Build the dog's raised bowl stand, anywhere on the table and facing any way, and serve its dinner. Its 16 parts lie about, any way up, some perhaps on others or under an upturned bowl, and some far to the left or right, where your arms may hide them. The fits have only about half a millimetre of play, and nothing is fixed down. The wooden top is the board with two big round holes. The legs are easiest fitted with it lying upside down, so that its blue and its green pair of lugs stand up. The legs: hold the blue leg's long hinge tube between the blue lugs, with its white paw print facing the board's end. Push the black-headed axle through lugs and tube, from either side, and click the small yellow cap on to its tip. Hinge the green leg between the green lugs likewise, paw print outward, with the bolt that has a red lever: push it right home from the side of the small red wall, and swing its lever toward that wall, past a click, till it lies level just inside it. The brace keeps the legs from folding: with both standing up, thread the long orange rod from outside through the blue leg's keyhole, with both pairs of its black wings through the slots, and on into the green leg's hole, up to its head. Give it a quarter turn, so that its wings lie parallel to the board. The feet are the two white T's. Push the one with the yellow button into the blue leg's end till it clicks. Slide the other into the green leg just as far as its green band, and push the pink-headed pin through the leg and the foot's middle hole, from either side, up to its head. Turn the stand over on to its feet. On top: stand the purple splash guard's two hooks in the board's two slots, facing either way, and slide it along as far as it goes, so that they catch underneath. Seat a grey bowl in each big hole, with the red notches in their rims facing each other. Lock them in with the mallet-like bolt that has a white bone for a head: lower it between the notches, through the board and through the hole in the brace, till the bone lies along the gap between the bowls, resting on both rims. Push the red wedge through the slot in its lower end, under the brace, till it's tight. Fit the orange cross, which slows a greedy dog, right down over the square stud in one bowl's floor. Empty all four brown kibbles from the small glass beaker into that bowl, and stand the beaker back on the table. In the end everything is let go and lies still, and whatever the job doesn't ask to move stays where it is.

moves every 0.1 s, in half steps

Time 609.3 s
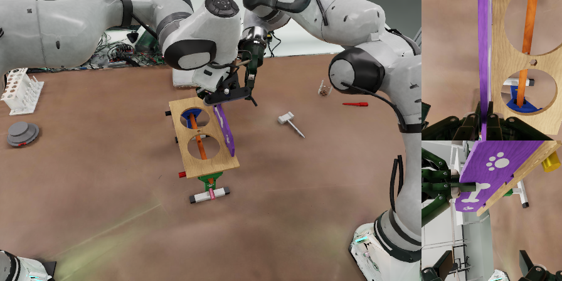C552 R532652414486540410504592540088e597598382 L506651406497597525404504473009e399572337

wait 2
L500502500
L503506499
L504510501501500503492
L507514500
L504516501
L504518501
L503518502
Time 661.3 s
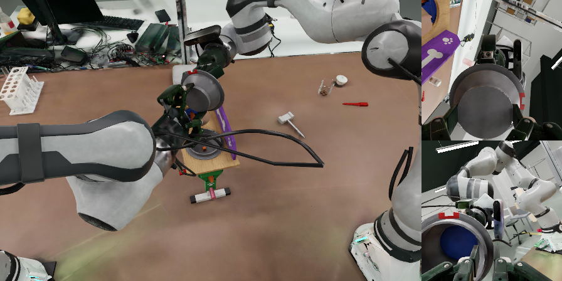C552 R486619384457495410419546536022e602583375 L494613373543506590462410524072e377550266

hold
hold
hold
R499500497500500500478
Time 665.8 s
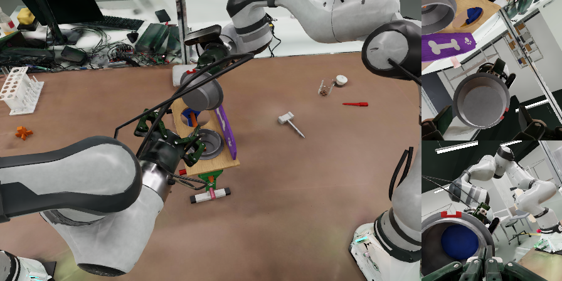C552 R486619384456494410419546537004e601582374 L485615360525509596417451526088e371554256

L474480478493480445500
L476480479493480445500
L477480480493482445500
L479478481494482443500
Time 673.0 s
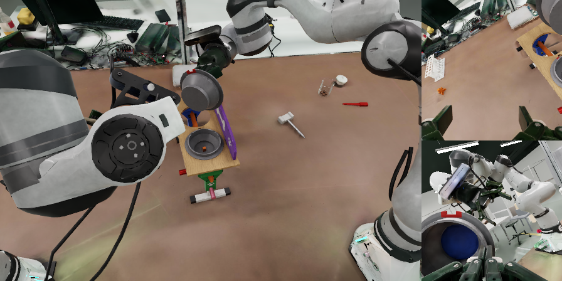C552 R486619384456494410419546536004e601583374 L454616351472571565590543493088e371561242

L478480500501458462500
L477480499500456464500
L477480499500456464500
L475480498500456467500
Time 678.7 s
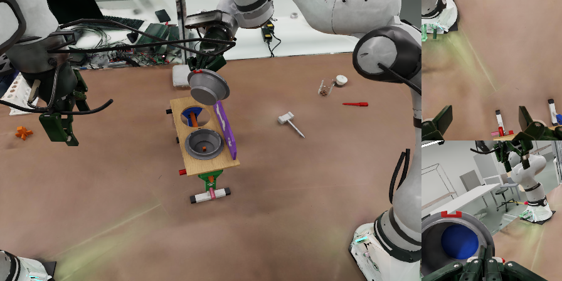C552 R490623396464527411418536544004e598586375 L430614346500600500499500600088e380563241

R474532514550478500497
R476532515550476504497
R478532515552474505497
R478530515551472507497
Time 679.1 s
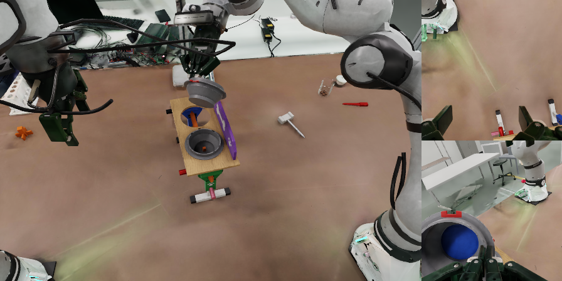C552 R487627397473549417414527544004e591588373 L430614346500600500499500600088e380563241

R480528513551472507497
R479526510551470507497
R478524507551468507497
R478524507549468509497
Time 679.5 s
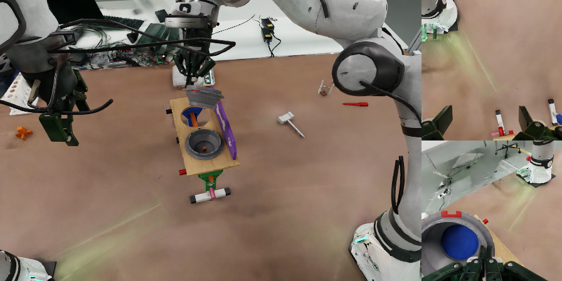C552 R486630399482568428409516538004e585589370 L430614346500600500499500600088e380563241

R477524509549468509497
R479524510549466509497
R482520509551466507497
R485516509551464507497
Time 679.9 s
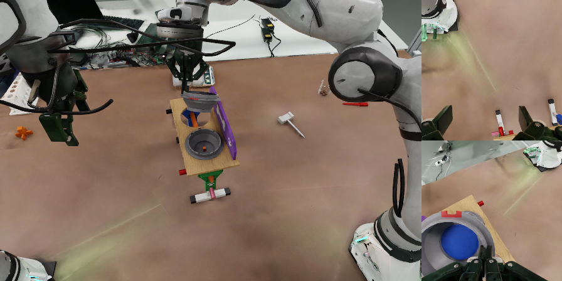C552 R482635400489581443404506527004e581588366 L430614346500600500499500600088e380563241

R487514508551464507497
R492516504552462505497
R498520503550462504497
R504522501548460503497
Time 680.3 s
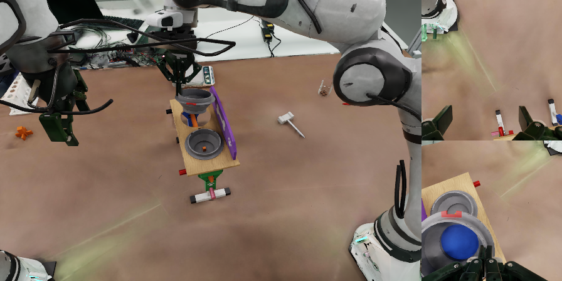C552 R478638402493592462401498513004e580583360 L430614346500600500499500600088e380563241

R509522501548460500497
R513526502548460500497
R515526503548458500497
R518530502548458500497
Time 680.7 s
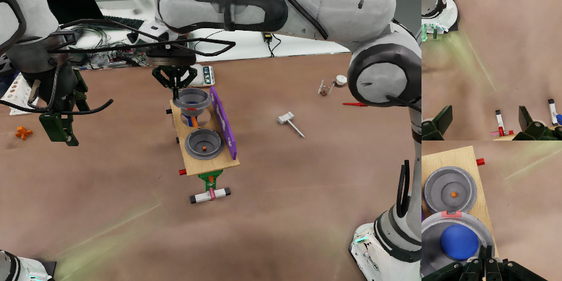C552 R475641403496598479400495498004e581577355 L430614346500600499499501600088e380563241

R523532501546458499497
R527532499534468499497
R530528498523478498497
R531522501514486497497
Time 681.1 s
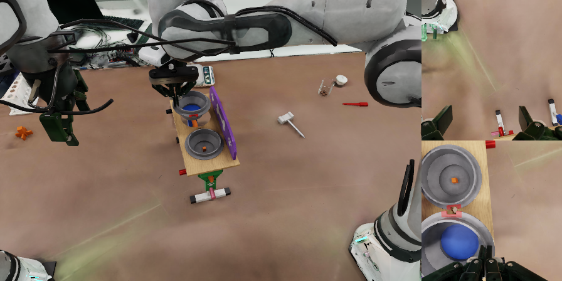C552 R475647402497600495402497483004e584571349 L430614346500600499499501600088e380563242

R529516507511488498497
R523514508510490499497
R520512506510490499497
R519512503508490498497
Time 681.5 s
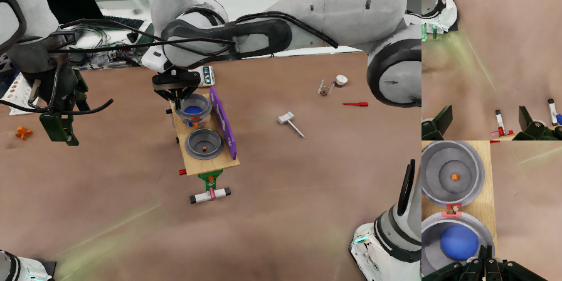C552 R476651402498600497402497482004e585570349 L430614346500600499499501600088e380563242

R519506503508490498497
R519500503507492500497
R518494505507492500497
R518492505507492500497
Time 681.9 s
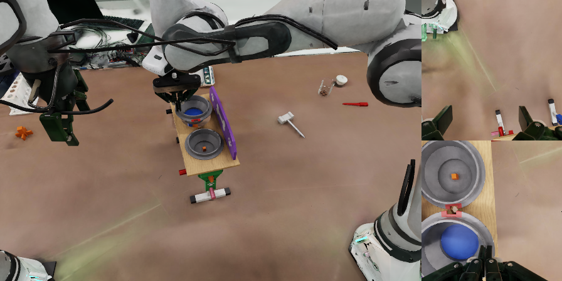C552 R476652402498600497402497481004e585570349 L430614346500600499499501600088e380563242

R518492505507492500497
R518492505507492500497
R518492502506494499497
R514494497
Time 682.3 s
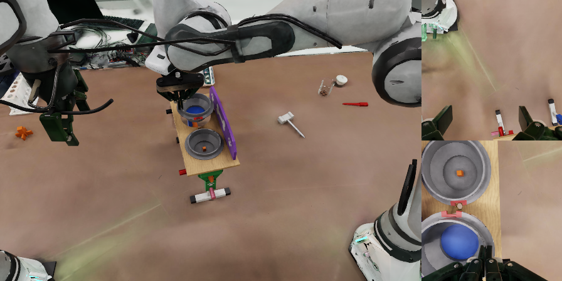C552 R478651403498600500402498479004e586569347 L430614346500600499499501600088e380563242

R505498496
R499502497
R496504499
R494506501
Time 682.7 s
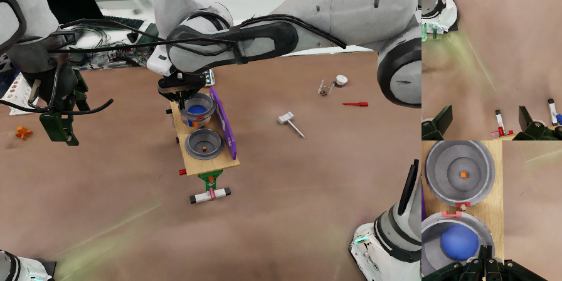C552 R479651403498600501403498478004e587567346 L430614346500600499499501600088e380563242

R494504501
R494502501
R494502501
R494502501
R494502501
R494502501
R494502501
R494502501
R494500501
R494500501
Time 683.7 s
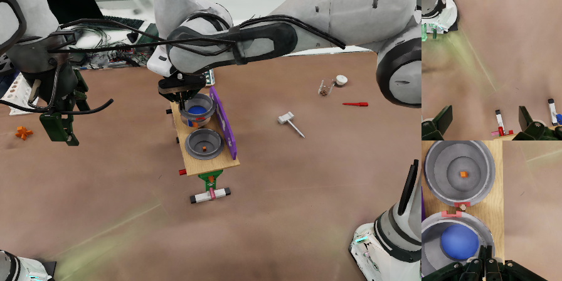C552 R479651403498600501403499478004e587568346 L430614346500600499499501600088e380563242

R494498501
R496498499
R496498499
hold
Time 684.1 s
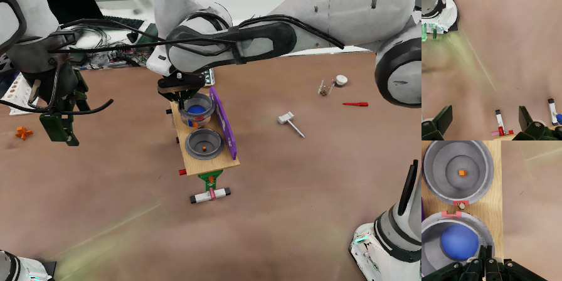C552 R478651403498600501403498478004e586568347 L430614346500600499499501600088e380563242

hold
R501500496
R501500496
R502498494
R501510496
R499520497498498499497
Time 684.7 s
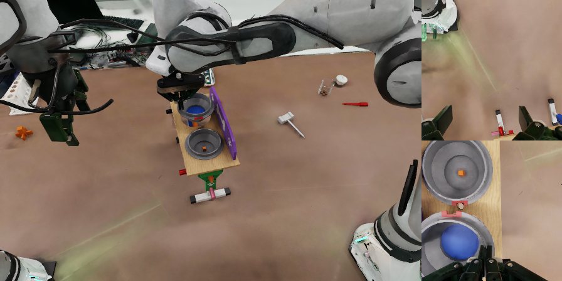C552 R478652403498600500403498478004e586568347 L430614346500600499499501600088e380563242

R498532499
R496538499
R494540501498498499497
R492536502
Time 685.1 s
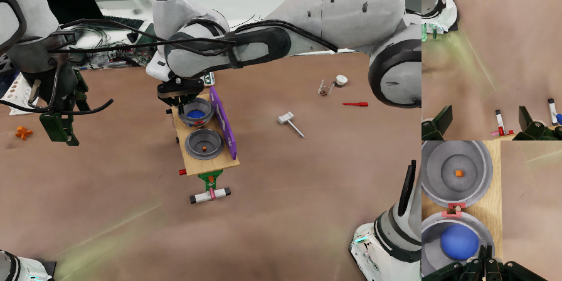C552 R478657403499600498403499477004e585570348 L430614346500600499499501600088e380563242

R493528503
R493520503
R495516504
R498514503
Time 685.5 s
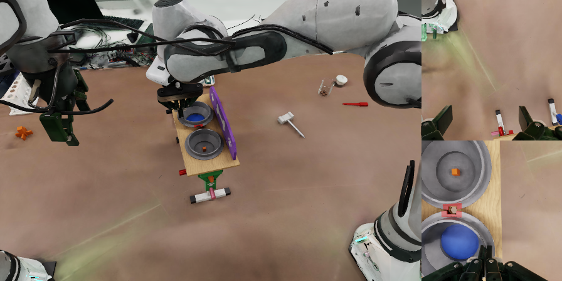C552 R477660402499600497403499477004e584571349 L430614346500600499499501600088e380563242

R498514503
R499514504
R501514503
R501514503
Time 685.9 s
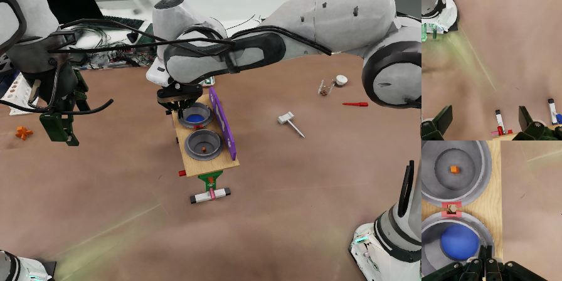C552 R477661402499600497403499477004e583572349 L430614346500600499499501600088e380563242

R501514503
R501514503
R501514503
R501510503
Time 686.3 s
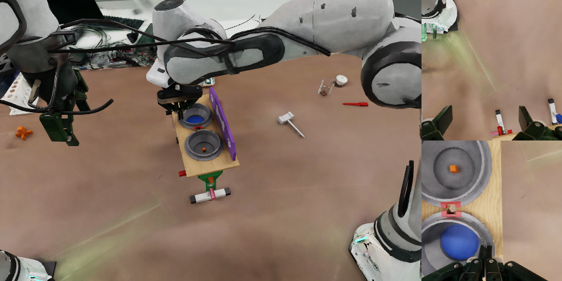C552 R477662402499600497403499477004e583572350 L430614346500600499499501600088e380563242

R501508503
R501508503
R501508503
R501508503
R502508501
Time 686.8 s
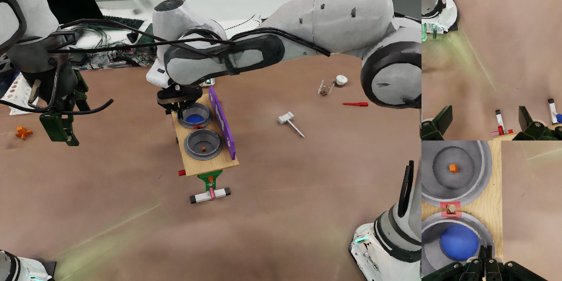C552 R476662403499600498403498477004e583572350 L430614346500600499499501600088e380563242

R504508498
R504506498
R504506498
R504506498
R501502498
R501500498
R501500498500500500518
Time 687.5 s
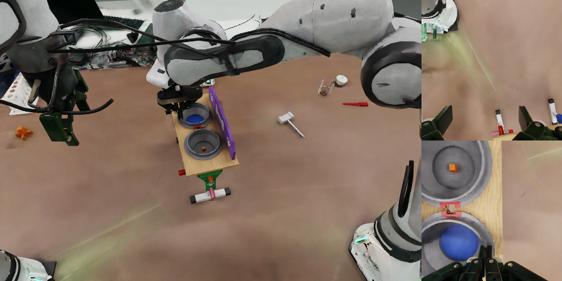C552 R476662403499600498403498477004e583572350 L430614346500600499499501600088e380563242

R501500498500500500518
R501500498500500500518
R502500497500500500507
R504500498
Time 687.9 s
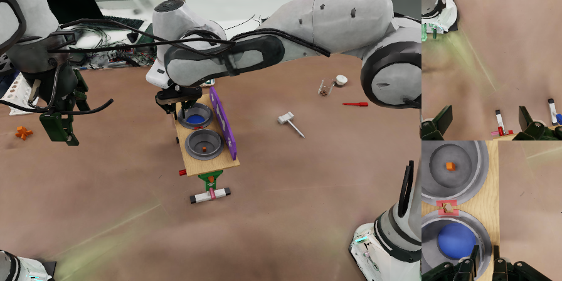C552 R476662403498600498403498477022e583572350 L430614346500600499499501600088e380563242

R504500498
R506500499
R504498498
R503498499
R503496499
R503496499
R503496499
R503496499
R504468501
R504440501
R524404504498514499540
R543378507498528499540
